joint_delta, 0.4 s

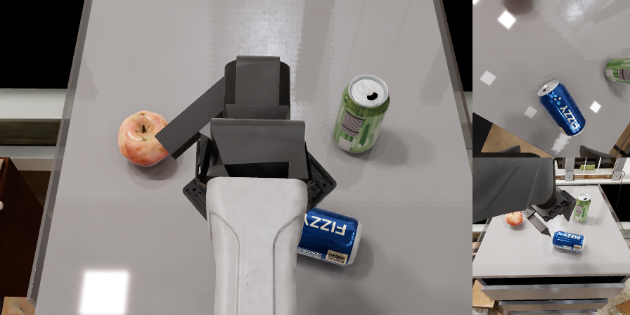R joints -1 110 104 -63 3 -43, 413 -48 159, 35 -7 -93, 60 -75 28, 73. Camera 150 6 756, 50 1 -86, 1 -100 0

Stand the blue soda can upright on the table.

R510657639382592334500
